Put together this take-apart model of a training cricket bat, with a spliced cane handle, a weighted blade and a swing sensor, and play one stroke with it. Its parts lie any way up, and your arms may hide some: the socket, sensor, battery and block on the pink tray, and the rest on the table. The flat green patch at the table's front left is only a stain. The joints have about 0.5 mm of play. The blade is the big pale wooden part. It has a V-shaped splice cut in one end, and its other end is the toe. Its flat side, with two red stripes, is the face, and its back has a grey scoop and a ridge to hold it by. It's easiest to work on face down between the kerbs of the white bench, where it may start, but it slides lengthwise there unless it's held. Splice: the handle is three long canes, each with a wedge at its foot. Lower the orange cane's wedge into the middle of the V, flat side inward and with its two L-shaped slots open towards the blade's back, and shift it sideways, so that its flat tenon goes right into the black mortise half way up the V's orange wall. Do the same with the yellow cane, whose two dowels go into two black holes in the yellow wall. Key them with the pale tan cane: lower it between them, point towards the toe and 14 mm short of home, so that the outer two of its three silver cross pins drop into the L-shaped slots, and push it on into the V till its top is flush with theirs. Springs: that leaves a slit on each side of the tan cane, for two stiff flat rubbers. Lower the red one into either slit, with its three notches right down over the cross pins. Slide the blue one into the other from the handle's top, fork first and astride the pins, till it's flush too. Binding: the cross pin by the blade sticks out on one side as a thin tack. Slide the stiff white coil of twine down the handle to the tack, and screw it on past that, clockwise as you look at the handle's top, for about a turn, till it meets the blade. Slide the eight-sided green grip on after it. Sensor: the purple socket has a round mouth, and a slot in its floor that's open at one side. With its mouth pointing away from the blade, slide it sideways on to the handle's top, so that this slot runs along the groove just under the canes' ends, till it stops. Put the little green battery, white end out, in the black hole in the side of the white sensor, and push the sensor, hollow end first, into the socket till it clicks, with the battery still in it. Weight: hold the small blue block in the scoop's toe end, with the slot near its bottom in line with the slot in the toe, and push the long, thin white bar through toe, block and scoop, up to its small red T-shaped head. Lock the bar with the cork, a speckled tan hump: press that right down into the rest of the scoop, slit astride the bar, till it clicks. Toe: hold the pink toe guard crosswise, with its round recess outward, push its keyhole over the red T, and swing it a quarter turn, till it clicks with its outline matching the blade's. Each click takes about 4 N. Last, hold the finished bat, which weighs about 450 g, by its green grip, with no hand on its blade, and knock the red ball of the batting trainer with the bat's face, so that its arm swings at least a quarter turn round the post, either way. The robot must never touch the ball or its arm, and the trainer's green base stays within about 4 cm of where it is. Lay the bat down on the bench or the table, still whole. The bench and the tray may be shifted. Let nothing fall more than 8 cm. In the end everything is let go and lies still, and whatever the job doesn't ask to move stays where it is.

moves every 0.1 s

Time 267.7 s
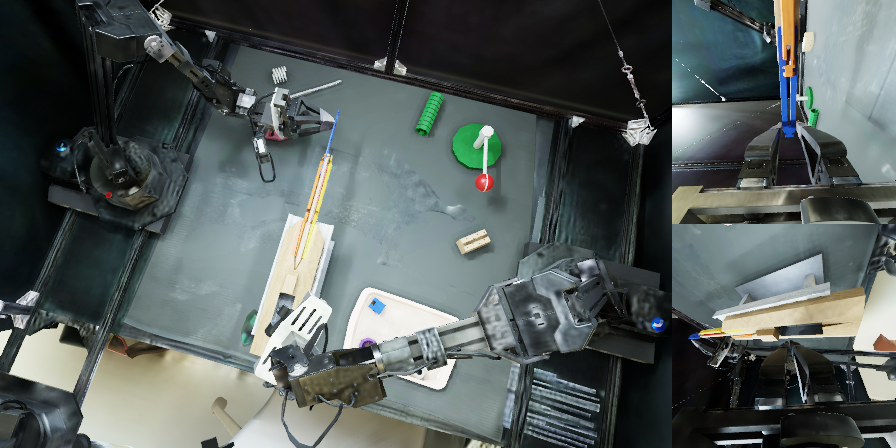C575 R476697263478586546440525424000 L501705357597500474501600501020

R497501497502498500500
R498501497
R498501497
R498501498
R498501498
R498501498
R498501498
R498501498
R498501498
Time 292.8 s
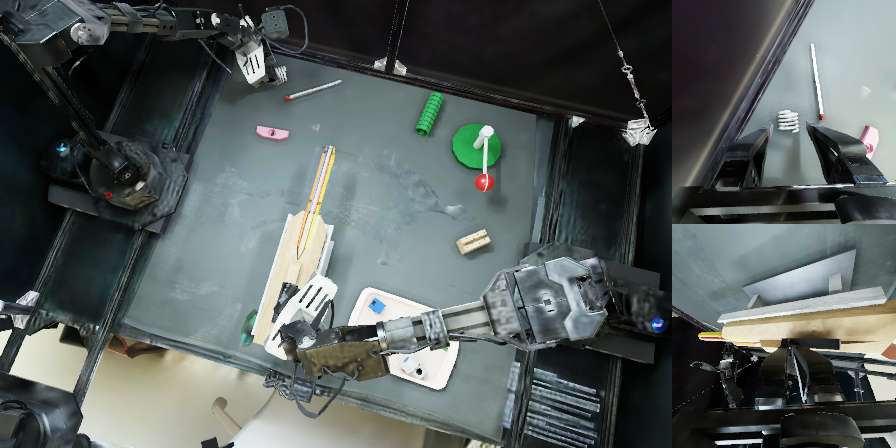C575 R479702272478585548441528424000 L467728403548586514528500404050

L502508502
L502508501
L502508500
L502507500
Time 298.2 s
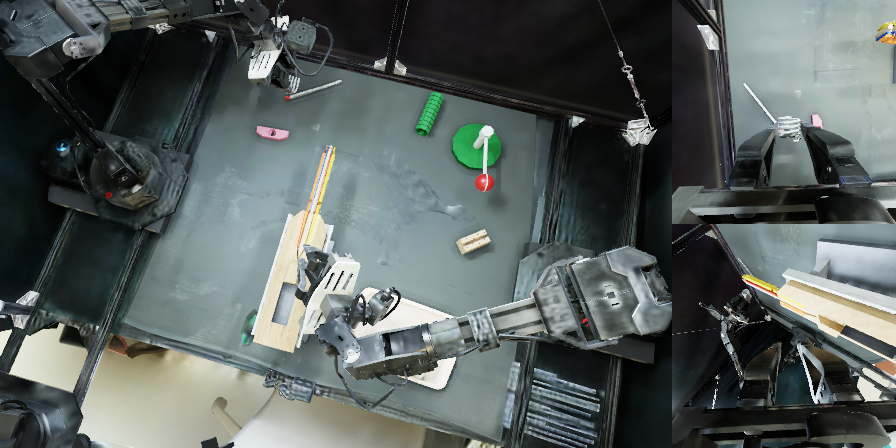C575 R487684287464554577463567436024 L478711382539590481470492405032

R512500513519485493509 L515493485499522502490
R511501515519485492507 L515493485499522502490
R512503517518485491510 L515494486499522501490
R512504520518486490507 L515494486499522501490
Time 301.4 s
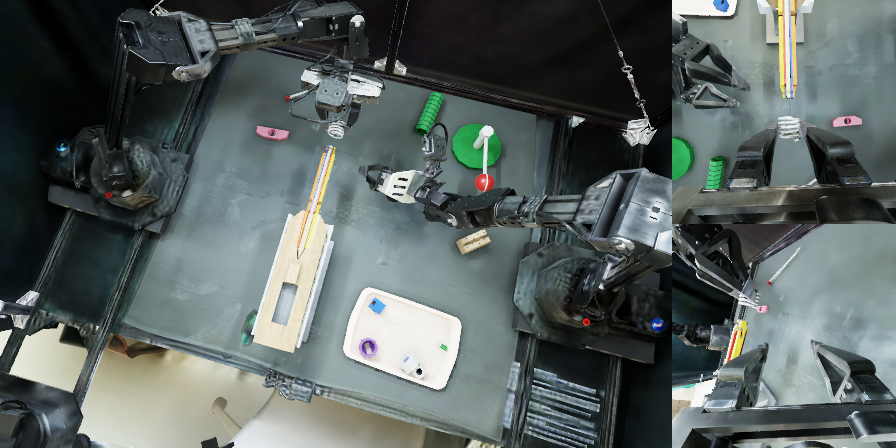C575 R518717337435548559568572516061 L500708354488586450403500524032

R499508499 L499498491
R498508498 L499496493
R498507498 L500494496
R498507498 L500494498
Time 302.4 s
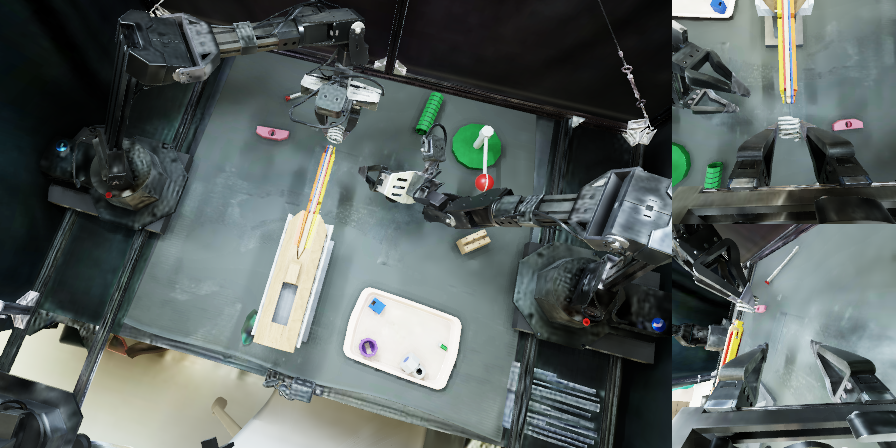C575 R518719337436549559569571516061 L499709352486585450403499525032

R499502499 L501492499
R499501498 L501492499
R499501498 L501492499
R499501498 L501492499
R499501498 L501492499
R499501498 L501492499
R499501498 L501492499
R499501498 L501492499
R499501498 L501492499
L501492499
L501492499
L501492499
L501492499
L501492499
L501493499
L501492499
L501491497
L500490495
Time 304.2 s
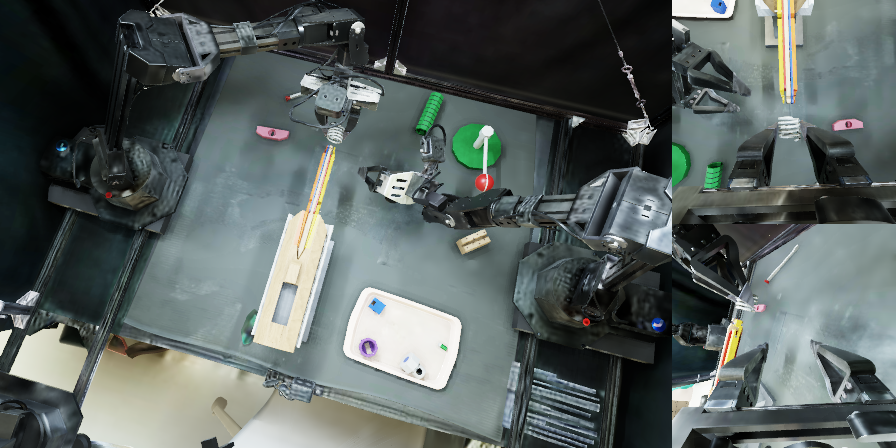C575 R518719337435549558569571516061 L499709352486585450403499525032

L499490494500499500490
L499490494
L499490495
L499491496
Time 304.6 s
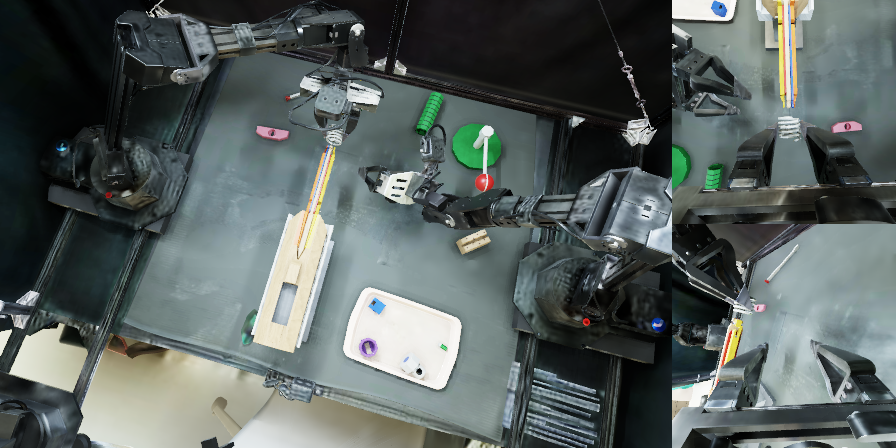C575 R518719337435549558569571516061 L499709350486585450403499525032

L500491497
L500492498
L501492498
L501492498
L501492498
L501492498
L501492498
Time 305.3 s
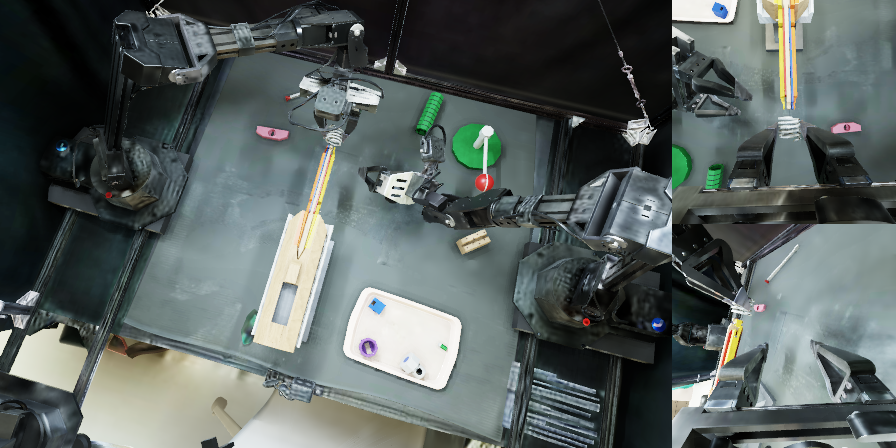C575 R518719337435549558569571516061 L499708350486585450403499524032

L500494499
L500496500
L500497500
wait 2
L500499499
L500499497
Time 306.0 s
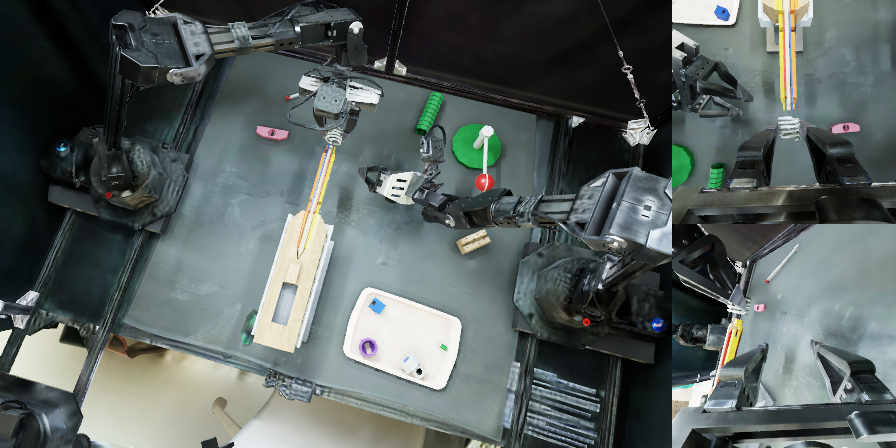C575 R518719337435549558569571516061 L499706349487586450403499524032

L500500496
L499501495
L499501495
L499500495
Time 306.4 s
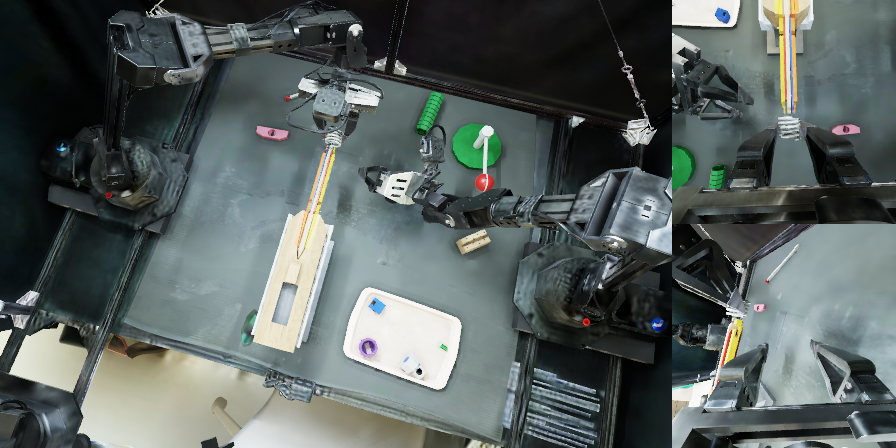C575 R518719337435549558569571516061 L498706348487586450403499524032

L498501495
L499501495
L499501495
L498501495
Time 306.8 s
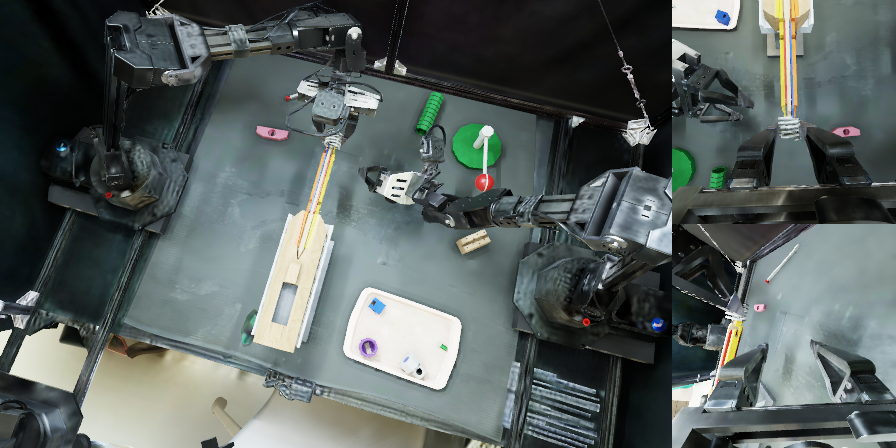C575 R518719337435549558569571516061 L498706346487586450403499524032

L498500494
L498500493
L498501493
L498501492
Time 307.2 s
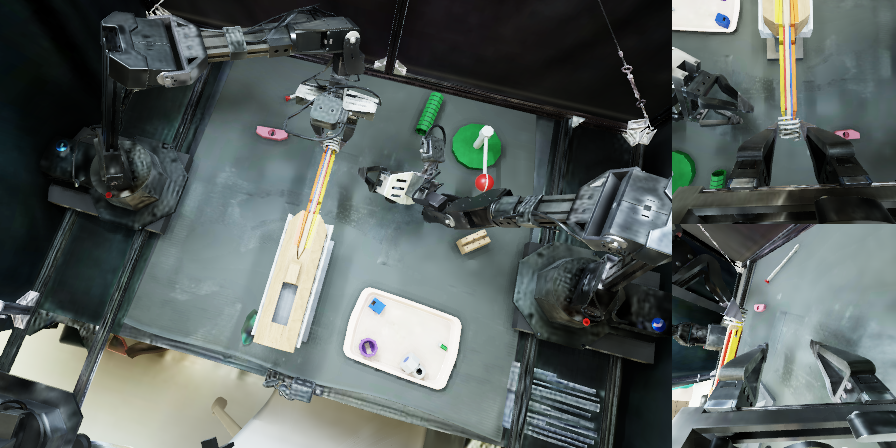C575 R518719337435549558569571516061 L497706345487586450403499524032

L499501492
L499501492
L498501491
L498501490
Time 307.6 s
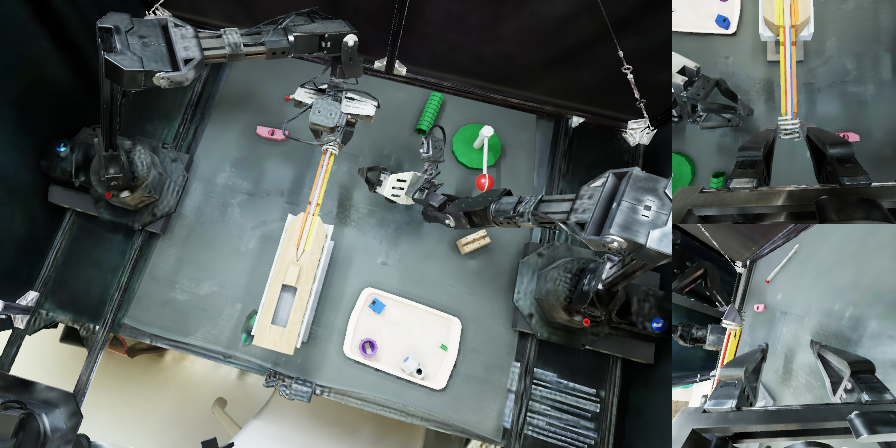C575 R518719337435549558569571516061 L497706343487586450403499523032

L498501489
L498501489
L499501493
L500501497
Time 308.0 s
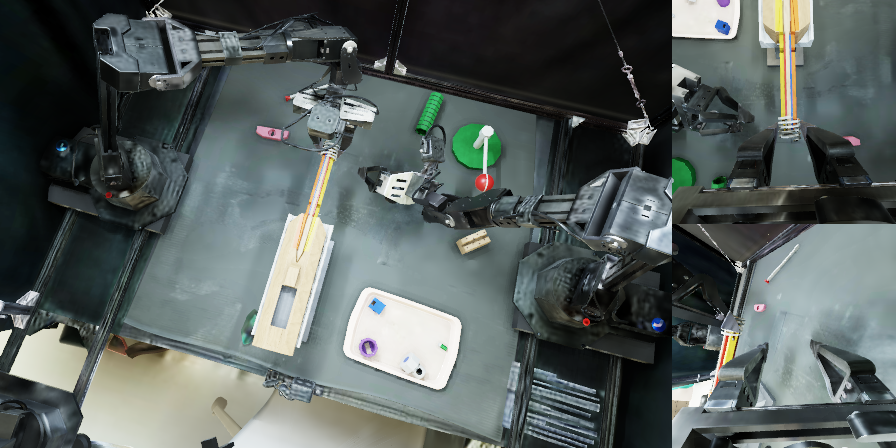C575 R518719337435549558569571516061 L496706340487586450403499524032

hold
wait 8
R495479492499502507495
R490458484499505514495
R486447476497507519490
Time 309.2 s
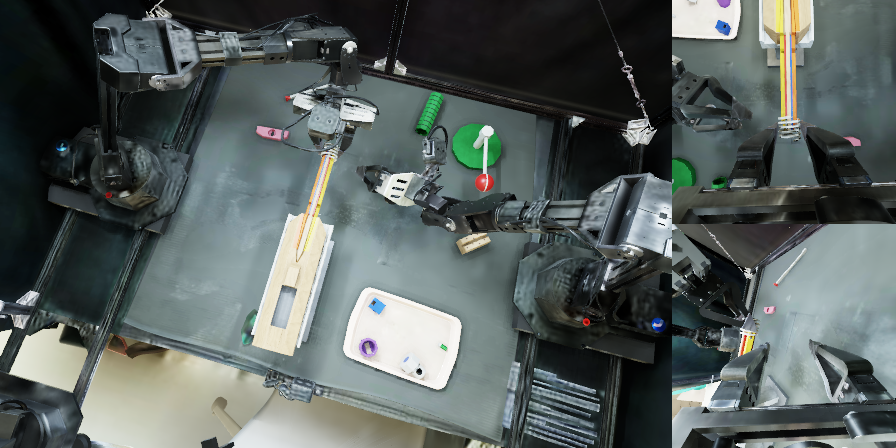C575 R514708333432541561560579513054 L496706340487586450403499524032

R486449473495508520492
R487456473493508520489
R487459474491509520492
R487462475490509519489
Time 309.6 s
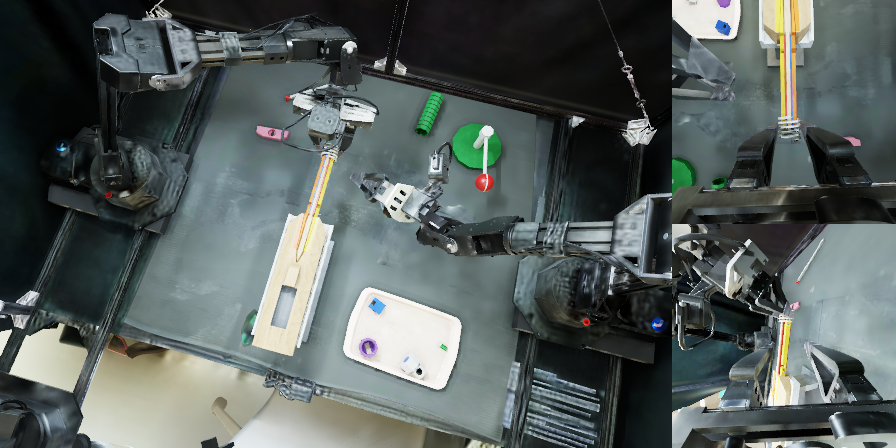C575 R510696324430533564543590501042 L496706340487586450403499524032

R484463475489508519492
R484465476488509519489
R484468476487509518492
R483471475486509517489
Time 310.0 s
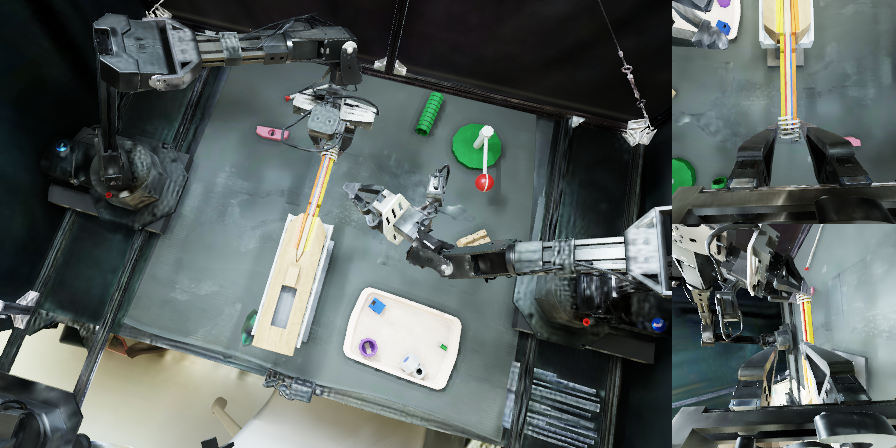C575 R505686315431528566523596483029 L496706340487586450403499524032

R483473475485509516492
R484477476484509515489
R484480475483508514493
R484483476482509512490
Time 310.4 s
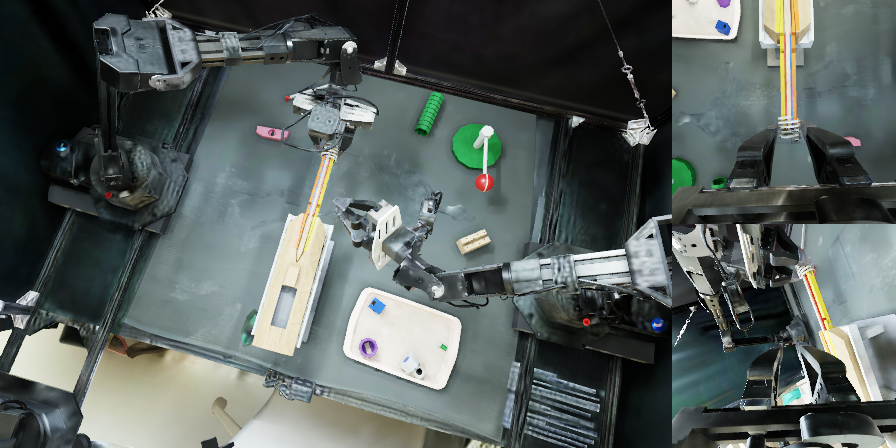C575 R500679306433530568503593463016 L496706340487586450403499524032

R484487476482509511493
R484491476482509509492
R484493476482509509495
R484495476481509508500
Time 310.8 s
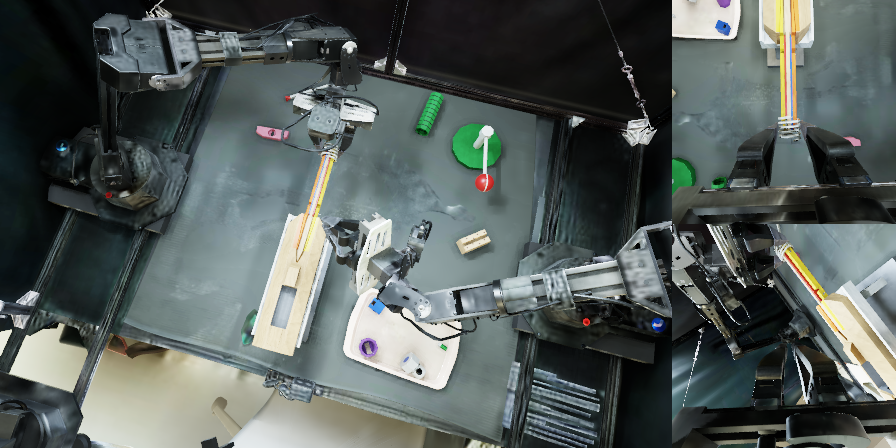C575 R495676297437538568488582444005 L496706340487586450403499524032

R484498476480509507500
R484500476480509506495
R484501476480509506495
R484503476480510505500
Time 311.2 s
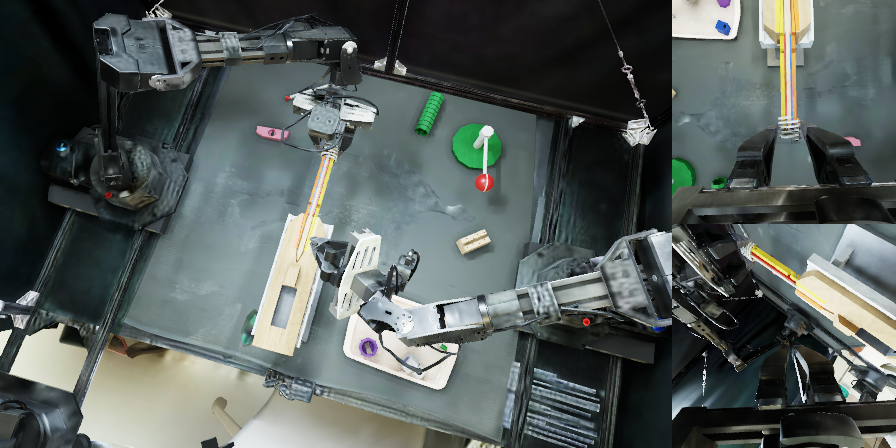C575 R490677289443550565476565428000 L496706340487586450403499524032

R484504476480510504500
R485506476479509504500
R484507476479509503500
R484509476479509502500
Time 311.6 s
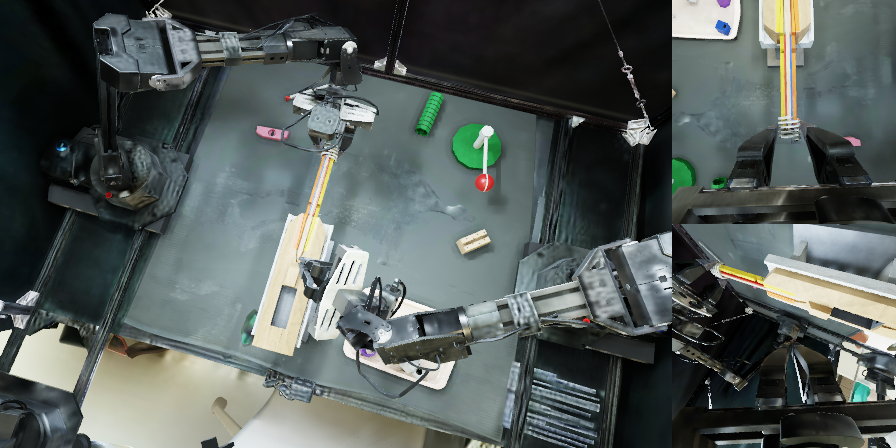C575 R485681281449564557465546418000 L496706340487586450403499524032

R484511475479510502500
R484513475479509501500
R484515475479509500500
R486515478482508499500
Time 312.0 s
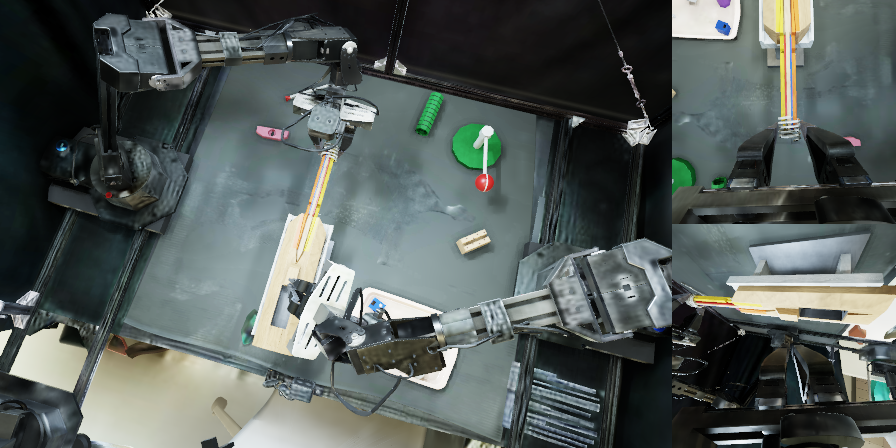C575 R481687272456577546456526414000 L496706340487586450403499524032

R488514483485507499500
R490509489489506500500
R492507492491505500500
R493505495493504501500
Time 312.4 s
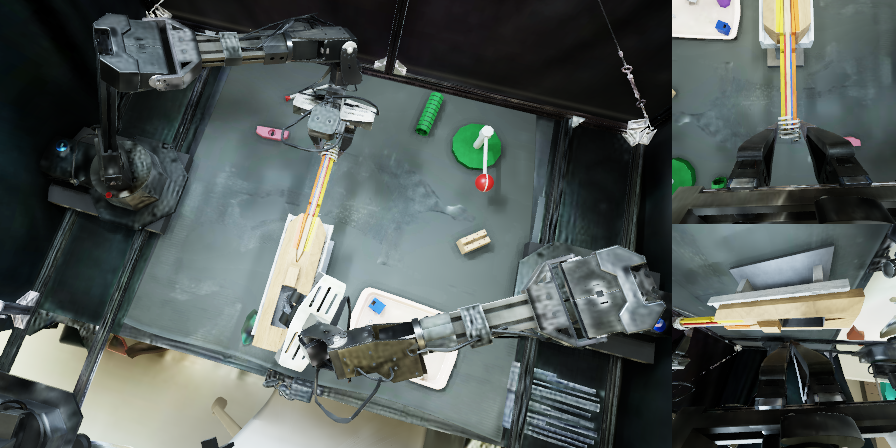C575 R479693267461584538452517414000 L496706340487586450403499524032

R493504497494503501500
R494500500496502501500
R494499501497502501500
R494500502496503501500
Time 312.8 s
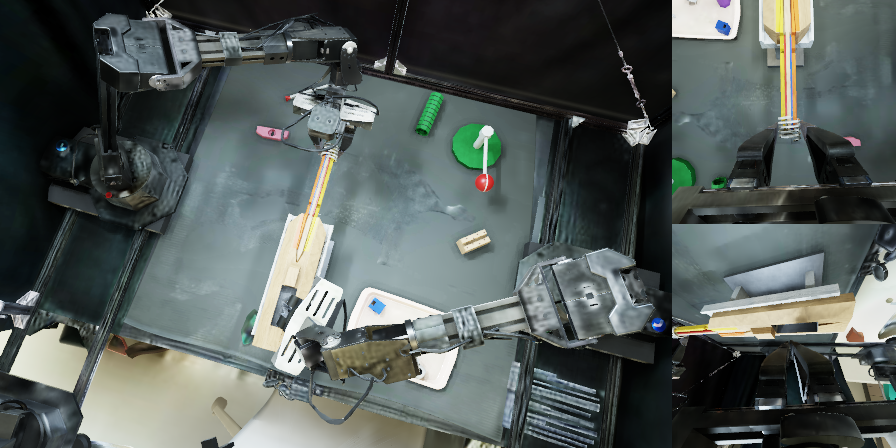C575 R478696264463586535451514414000 L496706340487586450403499524032

R494501502496503501500
R494502502496503501500
R494500502496503502500
R495498503497502502500
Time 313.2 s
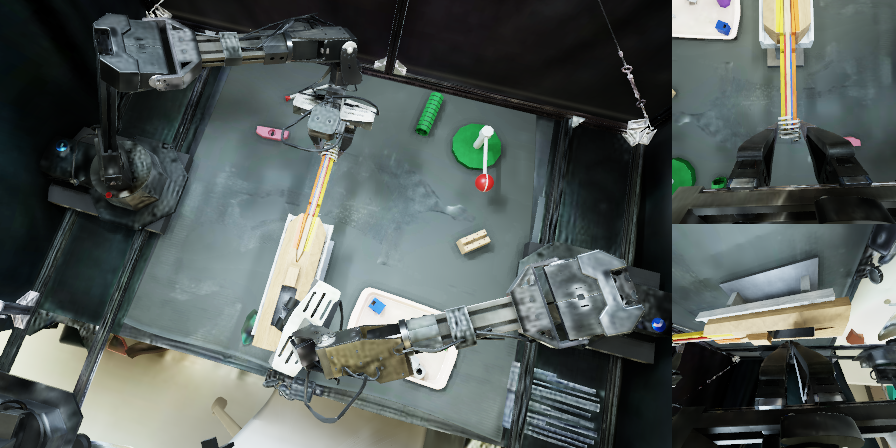C575 R478698264465588533450512414000 L496706340487586450403499524032

R496495504498502502500
R496493505499502503500
R495493504499502503500
R496494504
R496494504
R496494504
R496494504
R496494504
R496494504
R496495504
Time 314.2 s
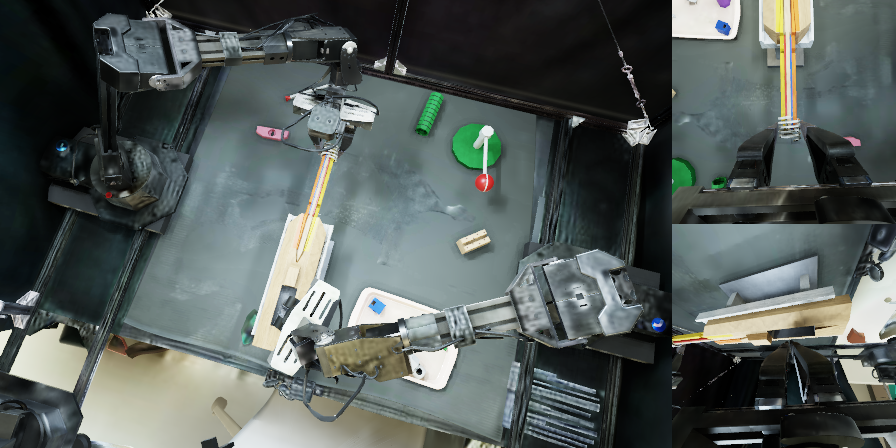C575 R477697264464588533449511415000 L496706340487586450403499524032

R497495503
R499497501
R499497500
R499497500
R499497500
R499498501
R499498501
R499498501
R499498501
R499498501
R500498500
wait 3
R501503503
R502507506
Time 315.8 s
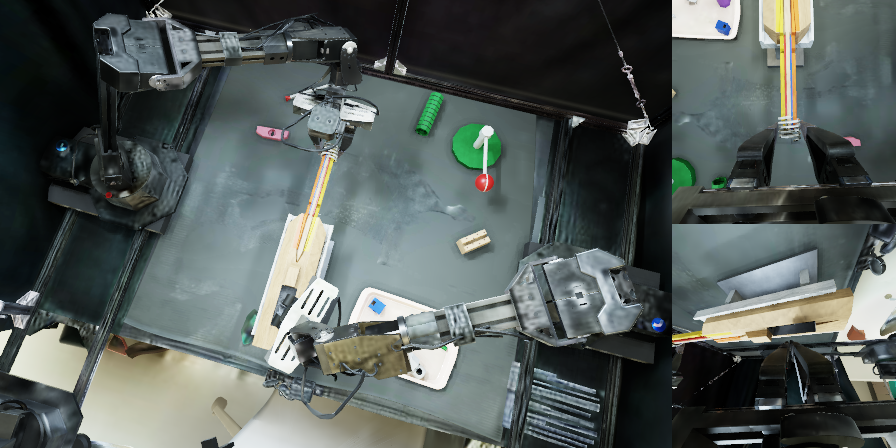C575 R476697265463587532448510415000 L496706340487586450403499524032

R503511509
R504513511
R504512510
R505511509
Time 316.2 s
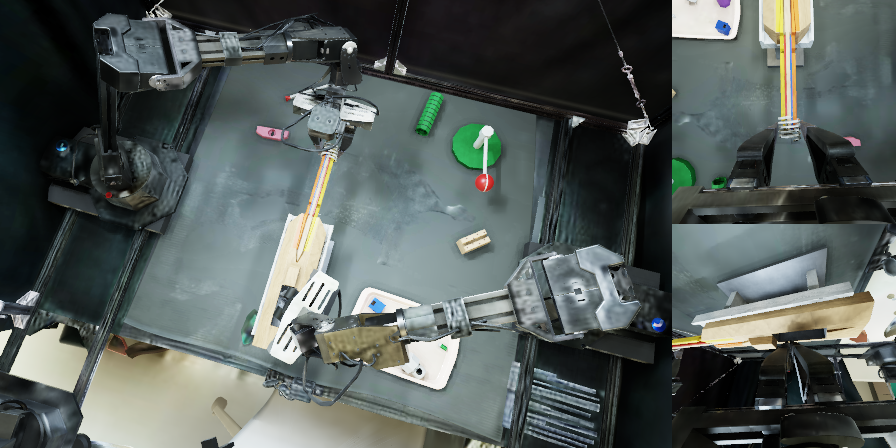C575 R476701268463587533448510415000 L496706340487586450403499524032

R504507506
R504505505
R504503505
R505501506
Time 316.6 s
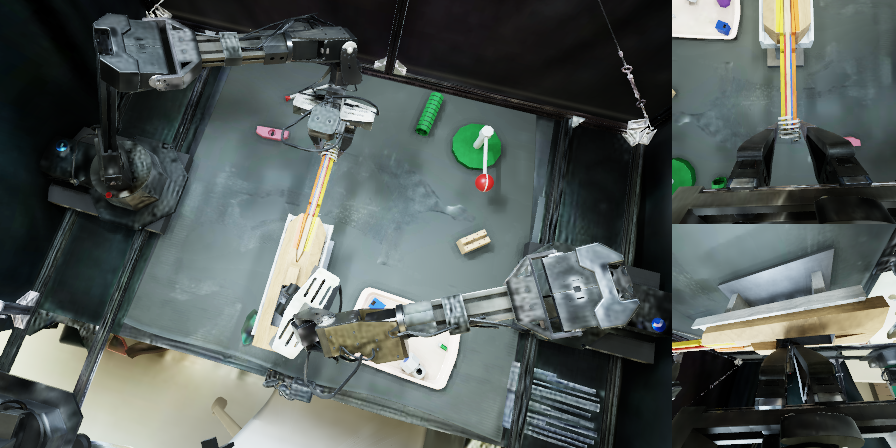C575 R477703270463587533448510415000 L496706340487586450403499524032

R505499507
R505499506
R505499506
R505499507
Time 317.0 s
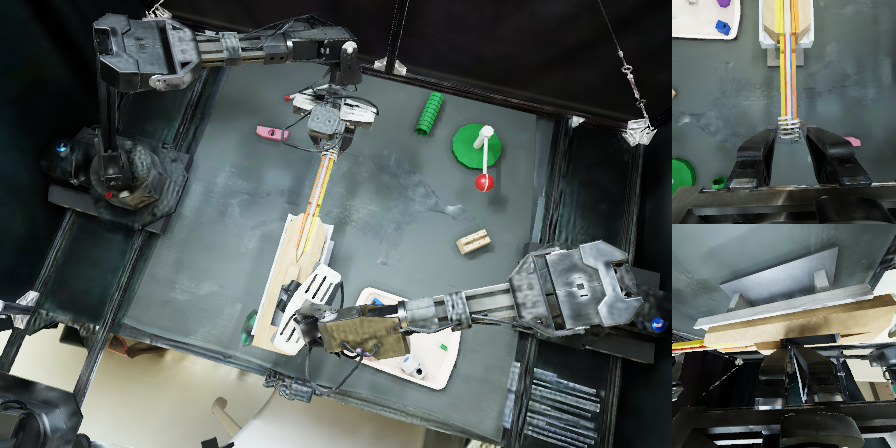C575 R477703271463587532448509415000 L496706340487586450403499524032

R505499508
R505500507
R504499506
R504500506
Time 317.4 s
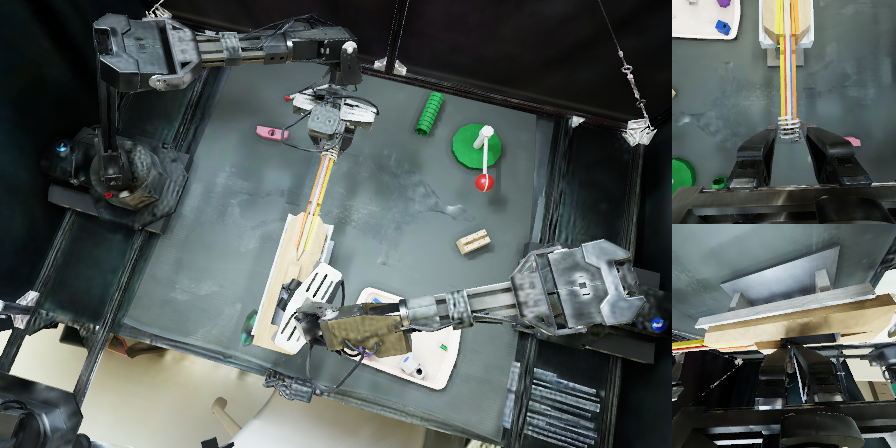C575 R477703272462587532448509415000 L496706340487586450403499524032

R504500506
R504500506
R503499506
R503499506
R504500506
R504500506
R503499506
R503499506
R504500506
R504500506
R503499506
R503499506
R504500506
R504500506
R503499506
R503499506
R504500506
R504500506
R503499506
R503499506
R504500506
R504500506
R503499506 L499500498
R503499506 L498501495
R504500506 L498500493
R504500506 L498498491
R503499506 L499496491
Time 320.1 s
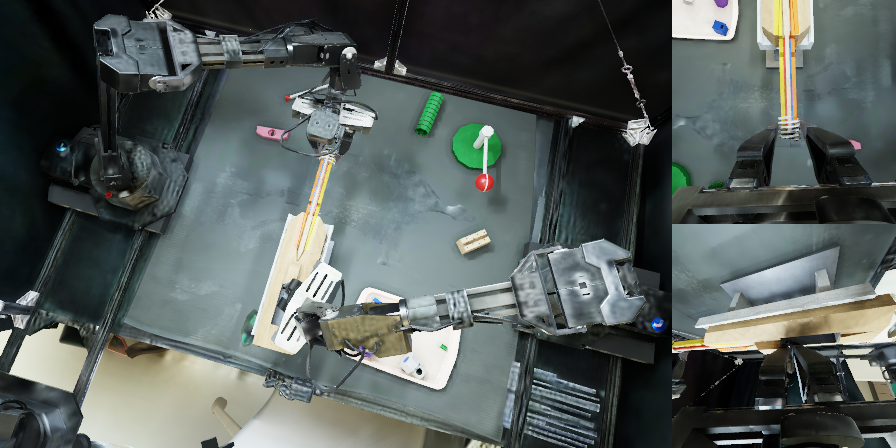C575 R477703272462587532448509415000 L495708338486585450403498524032

R503499506 L499495492
R504500506 L499495491
R504500506 L499495491
R503499506 L499494491
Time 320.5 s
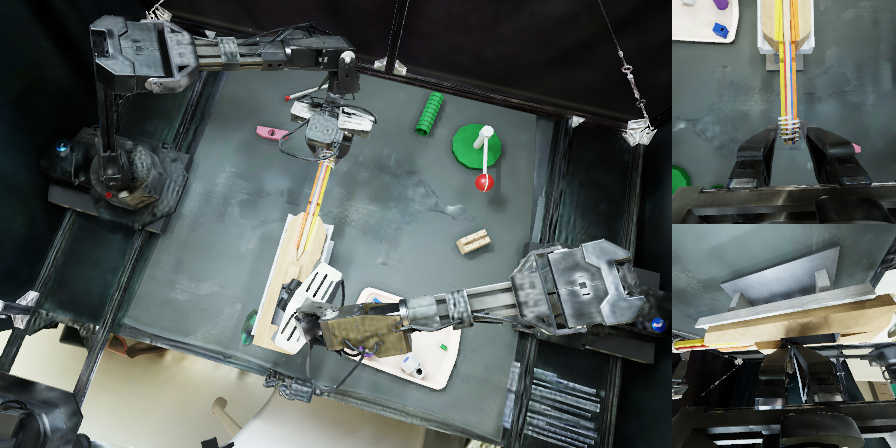C575 R477703272462587532448509415000 L495708336486585450403498524033

R503499506 L499494490
R504500506 L498495489
R504500506 L499494488
R503499506 L499495490
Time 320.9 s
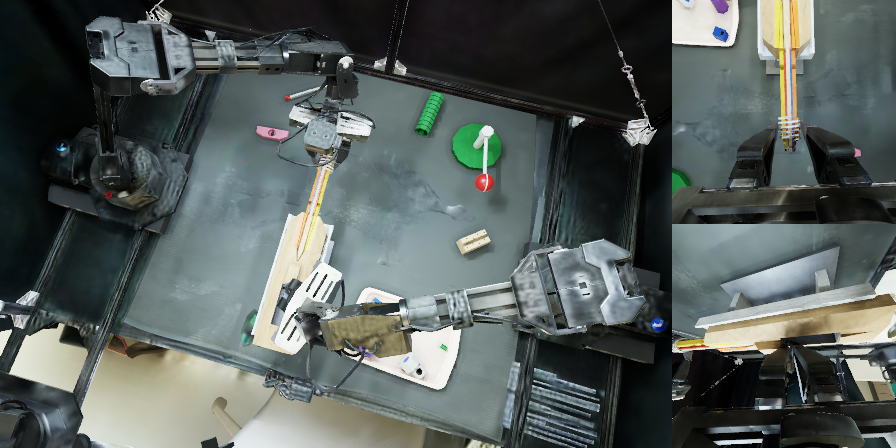C575 R477703272462587532448509415000 L494708334486585450403498524033

R503499506 L499495490
R504500506 L498495489
R504500506 L498495489
R503499506 L498495489
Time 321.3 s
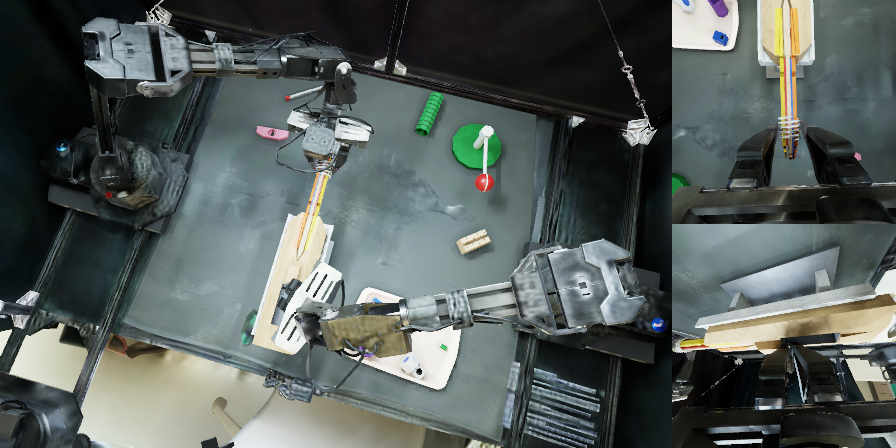C575 R477703272462587532448509415000 L493707331486585450403498524033

R503499506 L499495490
R504500506 L499494491
R504500506 L499495490
R503499506 L498495489
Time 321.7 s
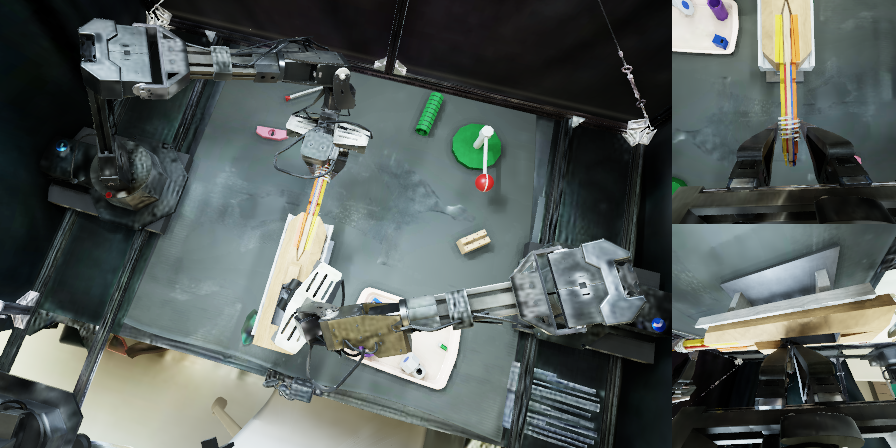C575 R477703272462587532448509415000 L493707329486585450403498524033

R503499506 L499495491
R504500506 L498495490
R504500506 L499495490
R503499506 L499494491
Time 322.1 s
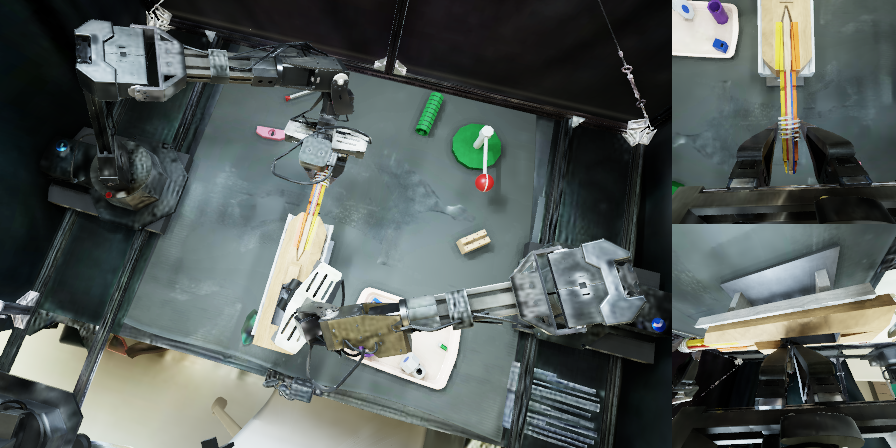C575 R477703272462587532448509415000 L492707326486585450403498524033

R503499506 L498495490
R504500506 L499495490
R504500506 L499495491
R503499506 L499495491
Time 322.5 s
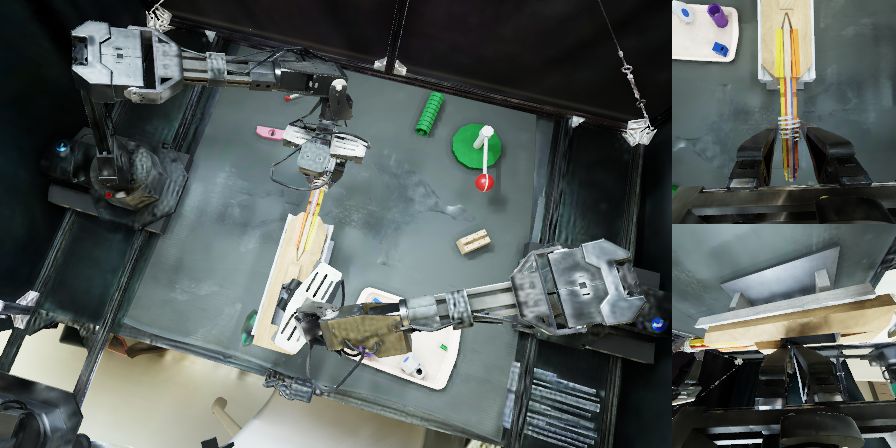C575 R477703272462587532448509415000 L492707324486585450403498524033

R503499506 L499495490
R504500506 L499495491
R504500506 L499495490
R503499506 L498495490
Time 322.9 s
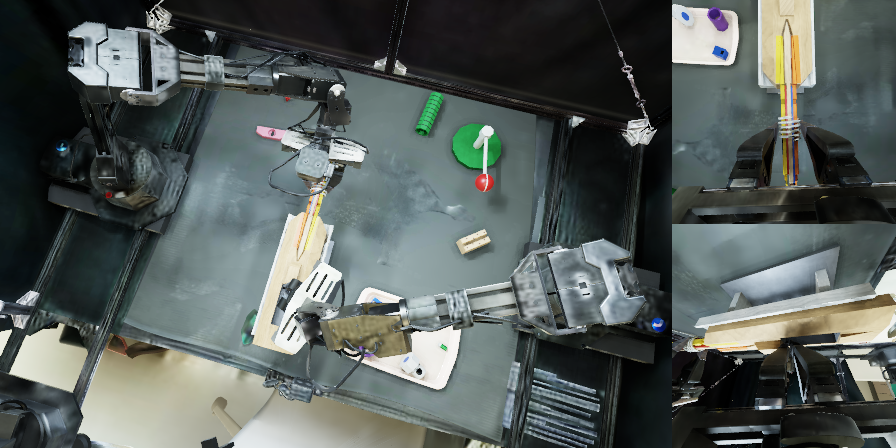C575 R477703272462587532448509415000 L491707321486585450403498524033

R503499506 L498495490
R504500506 L499495491
R504500506 L499495491
R503499506 L499495491
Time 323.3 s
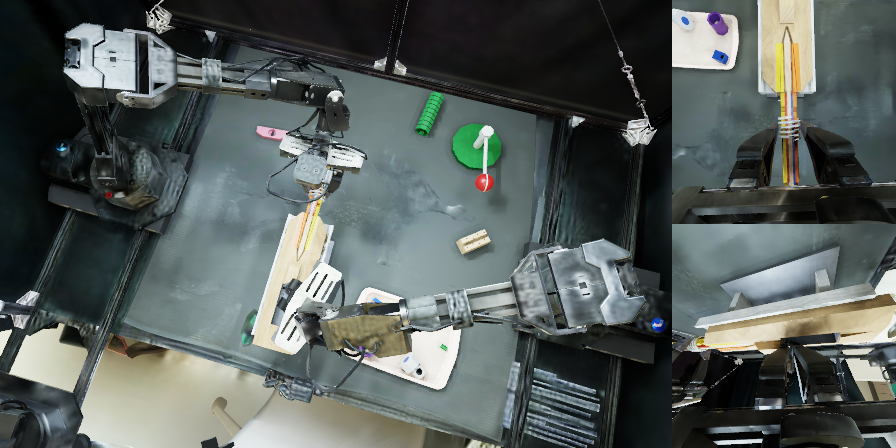C575 R477703272462587532448509415000 L490707319486585450403498524033

R503499506 L498495491
R504500506 L499495491
R504500506 L499495492
R503499506 L499495494
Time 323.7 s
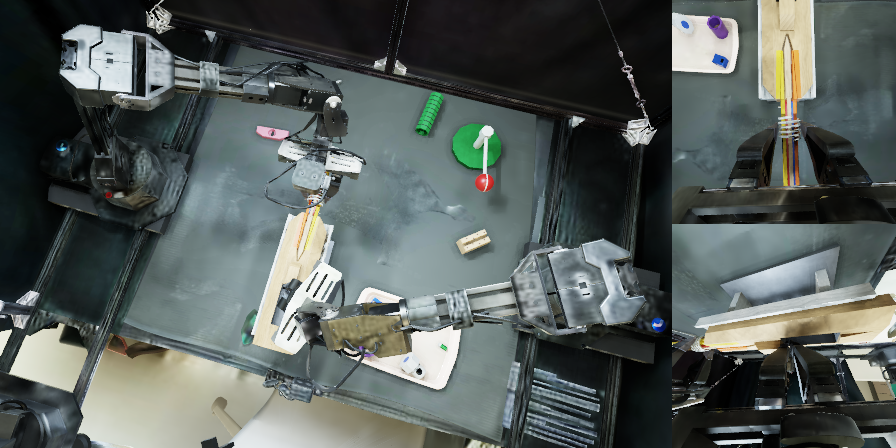C575 R477703272462587532448509415000 L490707316486585450403498524033

R503499506 L500495497
R504500506 L500495498
R504500506 L500496498
R503499506 L500496498
R503499506 L500495498
R504500506 L500495498
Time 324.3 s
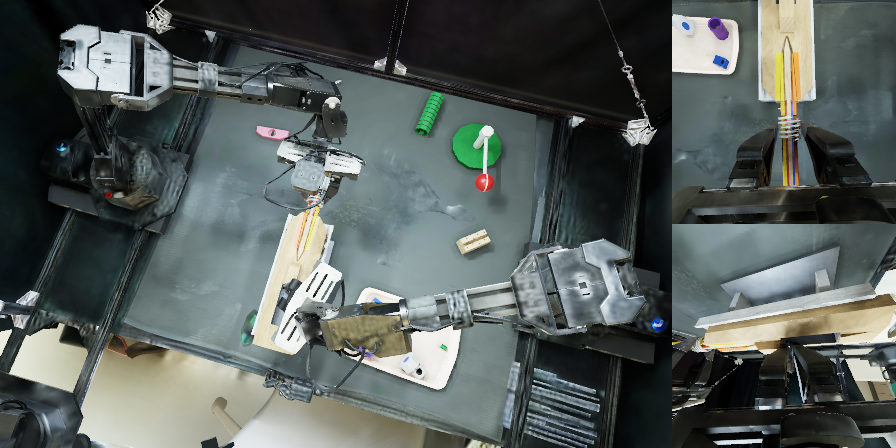C575 R477703272462587532448509415000 L489707316486586450403498524033

R504500506 L500497499
R503499506 L501497499
R503499506 L501497499
R504500506 L501497499
R504500506 L501497499
R503499506 L501497499
R503499506 L501497499
R504500506 L501498499
R504500506 L501498500
R503499506 L501498500
R503499506
R504500506
R504500506
R503499506
R503499506
R504500506
R504500506
R503499506
R503499506 L500500498
R504500506 L499500497
R504500506 L499500496
R503499506 L499500494
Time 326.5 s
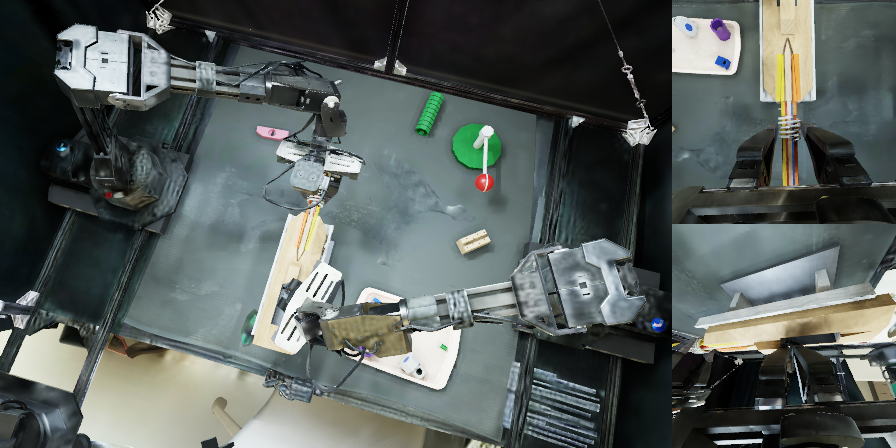C575 R477702272462587532448509415000 L490706316487586450403499524033

R504500506 L498501493
R504501505 L497501492
R503500505 L500500500500500500490
R503500506
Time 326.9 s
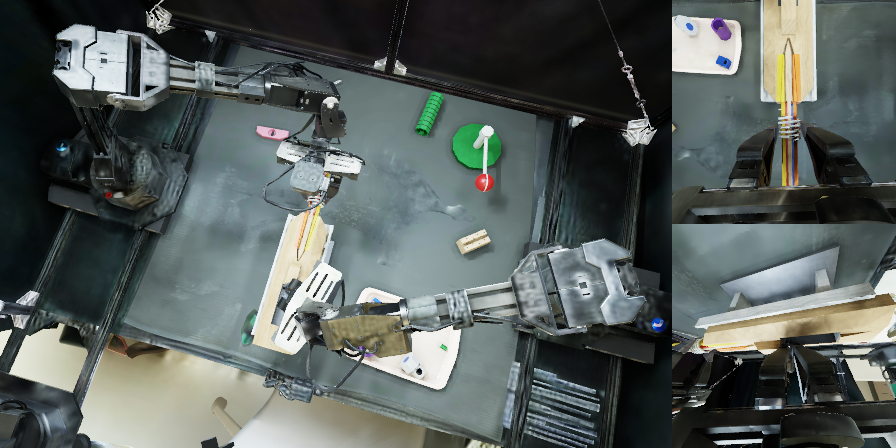C575 R477702272462587532448509415000 L490706315488586450403500523033

R504501506
R504501506
R503500506 L500501499
R503500506 L500502498
R504501505 L499502497
R504501505 L498502496
R503500506 L498502495
R503500506 L498502494
R504501505 L497501492
R504501505 L497502492
R503500505 L497502492
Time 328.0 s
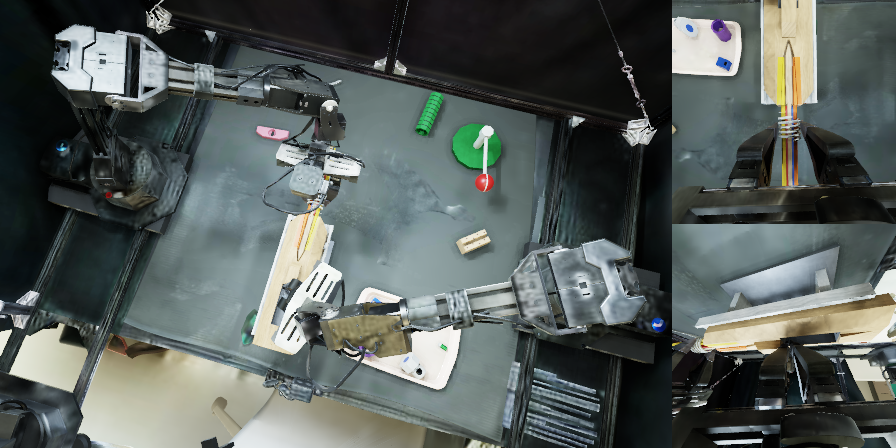C575 R477702272462587532448509415000 L490706314488586451403500523033

R503500505 L497502492
R504501505 L498501494
R504501505 L498501495
R503500505 L498501496
R503500505 L498501497
R504501505 L498501497
R504501505 L498501497
R503500505 L498501497
R503500505 L498501497
R504501505 L498501497
R504501505 L498501497
